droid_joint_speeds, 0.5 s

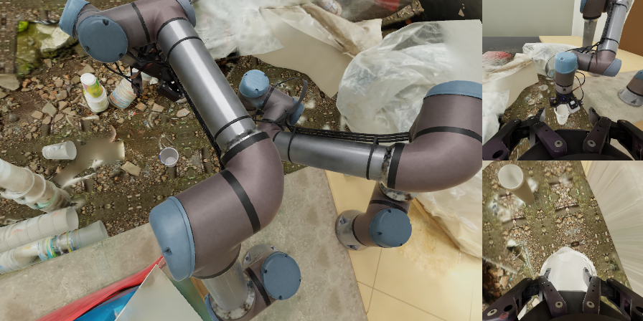R joints -46 -115 -105 -50 90 -24, 510 111 200, 0 0 -100, -93 36 0, 67. L joints 101 -59 61 -56 -131 -42, 571 263 461, -31 -73 -61, -93 37 2, 87. Camera 173 378 1125, 21 -24 -95, -33 -93 16

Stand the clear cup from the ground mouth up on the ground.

[0.01, -0.10, -0.03, 0.13, 0.00, 0.00, 0.00, 0.00, 0.00, 0.00, 0.00, 0.00, 0.00, 0.00]
